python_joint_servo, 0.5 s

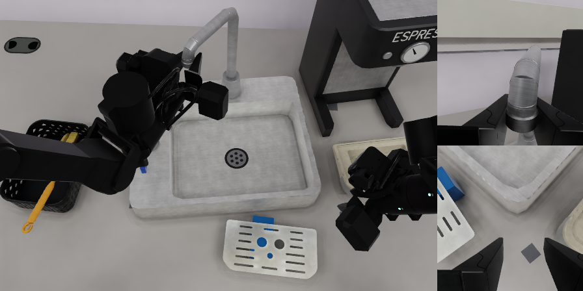R joints 7 83 33 -20 -20 -37, 262 -229 97, 29 39 -87, 75 -66 -4, 40. L joints -37 107 50 60 -13 0, 447 57 252, 93 -37 -2, -37 -93 0, 21. Camera -4 -6 710, 52 2 -85, 4 -100 0
right.servo_j([0.120, 1.451, 0.583, -0.355, -0.356, -0.640])
right.gripper.move(0.040)
left.servo_j([-0.640, 1.859, 0.865, 1.044, -0.235, 0.002])
left.gripper.move(0.021)

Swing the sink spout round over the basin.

right.servo_j([-0.254, 1.811, 0.899, -0.674, -0.612, -1.460])
right.gripper.move(0.041)
left.servo_j([-0.738, 1.882, 0.901, 1.031, -0.273, 0.012])
left.gripper.move(0.017)
